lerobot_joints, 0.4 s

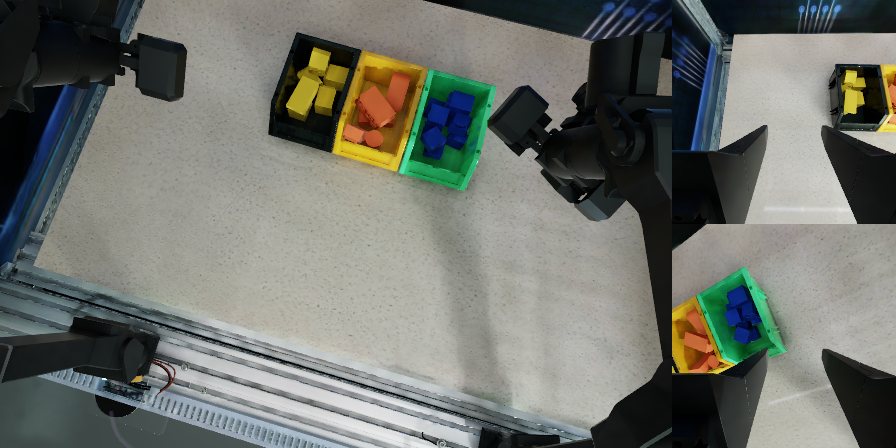R joints 13 110 106 -69 0 39, 420 -209 189, 30 8 -95, -41 -89 -20, 49. L joints 3 90 94 -60 2 4, 394 323 262, 56 -1 -83, -2 -100 0, 50. Camera 150 0 750, 19 5 -98, 26 -97 0
{"right_j1.pos": 12.9, "right_j2.pos": 109.6, "right_j3.pos": 106.5, "right_j4.pos": -68.7, "right_j5.pos": -0.2, "right_j6.pos": 39.1, "right_grip.pos": 57, "left_j1.pos": 3.3, "left_j2.pos": 89.8, "left_j3.pos": 93.9, "left_j4.pos": -59.7, "left_j5.pos": 2.3, "left_j6.pos": 3.7, "left_grip.pos": 58}

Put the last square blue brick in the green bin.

{"right_j1.pos": 3.2, "right_j2.pos": 93.6, "right_j3.pos": 97.2, "right_j4.pos": -66.5, "right_j5.pos": 1.7, "right_j6.pos": 14.1, "right_grip.pos": 59, "left_j1.pos": 3.3, "left_j2.pos": 89.8, "left_j3.pos": 93.9, "left_j4.pos": -59.7, "left_j5.pos": 2.3, "left_j6.pos": 3.7, "left_grip.pos": 59}
